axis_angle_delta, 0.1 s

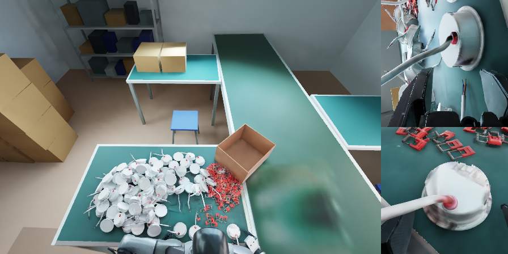R 107 -181 22, 67 58 -45, 66 -75 1, 75. L 95 177 34, 73 -56 -39, -34 20 -92, 41. Camera -41 54 1085, 65 4 -76, 4 -100 -1

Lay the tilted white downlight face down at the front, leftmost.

right position: -0.6 -0.7 0.3; rotation: -0.90 0.08 0.43 1.2; gripper: 7.5
left position: -0.4 0.8 0.2; rotation: -0.42 -0.72 0.56 0.9; gripper: 4.2
